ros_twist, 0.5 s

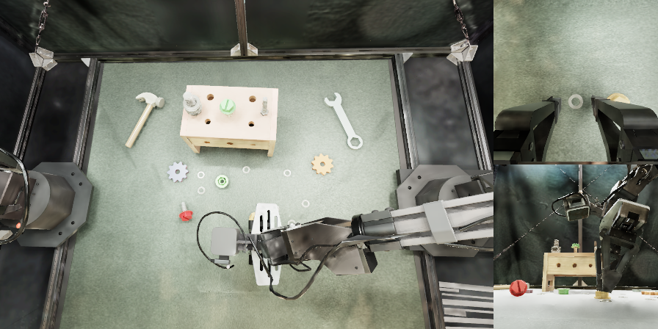R -82 -33 25, -3 33 -94, 100 1 -3, 32. L 0 335 260, -1 -20 -98, 100 -1 -1, 49. Camera -58 -45 645, 25 5 -97, 2 -100 -5

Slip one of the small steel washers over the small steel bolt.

right_twist: {linear: {x: 0.000, y: 0.001, z: -0.016}, angular: {x: 0.00, y: 0.00, z: 0.00}}
right_gripper: {position: 0.031}
left_twist: {linear: {x: 0.000, y: 0.000, z: 0.000}, angular: {x: 0.00, y: 0.00, z: 0.00}}
left_gripper: {position: 0.049}
